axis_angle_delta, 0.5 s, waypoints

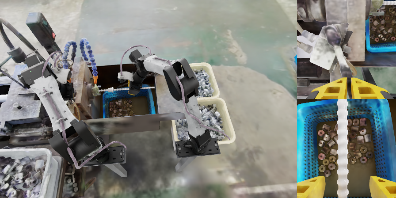R 348 84 79, -10 53 -84, 99 1 -11, 45. L 216 335 264, 27 2 -96, 0 -100 -2, 3. Camera -197 9 922, 49 -2 -87, -8 -100 -2

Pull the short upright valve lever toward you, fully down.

right position: -0.4 0.6 -0.2; rotation: 0.45 0.84 0.29 1.6; gripper: 4.4
left position: -0.6 -0.2 -0.6; rotation: -0.55 0.83 0.02 1.7; gripper: 0.3
